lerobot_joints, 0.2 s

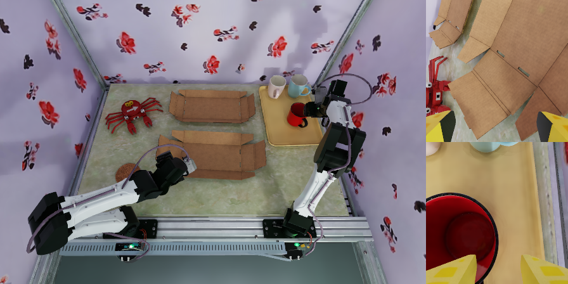R joints -22 117 95 -35 -11 -18, 492 -463 107, 56 -1 -83, 0 -100 1, 35. L joints -56 59 32 -25 -36 25, 224 144 115, 76 -9 -64, -62 -40 -68, 66. Camera -174 2 949, 51 -1 -86, -1 -100 1
{"right_j1.pos": -21.7, "right_j2.pos": 117.3, "right_j3.pos": 94.7, "right_j4.pos": -35.2, "right_j5.pos": -11.4, "right_j6.pos": -18.3, "right_grip.pos": 37, "left_j1.pos": -55.9, "left_j2.pos": 59.1, "left_j3.pos": 32.3, "left_j4.pos": -25.3, "left_j5.pos": -35.6, "left_j6.pos": 25.5, "left_grip.pos": 71}

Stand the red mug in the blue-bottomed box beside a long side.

{"right_j1.pos": -21.7, "right_j2.pos": 118.1, "right_j3.pos": 94.9, "right_j4.pos": -35.0, "right_j5.pos": -12.6, "right_j6.pos": -18.6, "right_grip.pos": 37, "left_j1.pos": -64.2, "left_j2.pos": 66.0, "left_j3.pos": 39.3, "left_j4.pos": -35.1, "left_j5.pos": -39.8, "left_j6.pos": 25.4, "left_grip.pos": 65}
